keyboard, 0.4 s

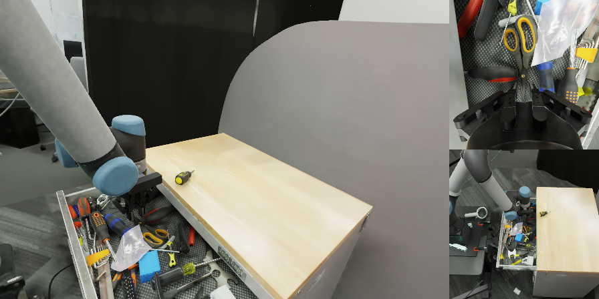R -230 481 541, -1 100 -1, -68 -1 -73, 25. Camera 390, 4 41 91, 100 -9 0

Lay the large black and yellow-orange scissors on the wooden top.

> d3 f2 s3 x1
